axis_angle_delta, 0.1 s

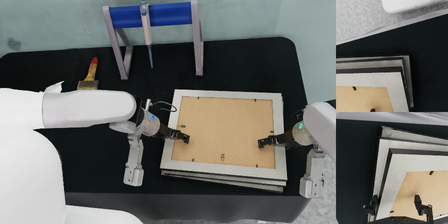R 374 -364 76, 20 32 -93, -13 95 29, 69. L 387 -79 72, 17 -34 -92, 22 93 -30, 69. Camera 11 -208 875, 50 17 -85, 9 -99 -14

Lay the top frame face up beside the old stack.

right position: -0.7 1.4 1.6; rotation: 0.65 -0.71 0.27 11.0
left position: -1.2 -0.8 1.9; rotation: -0.71 -0.65 -0.27 11.0
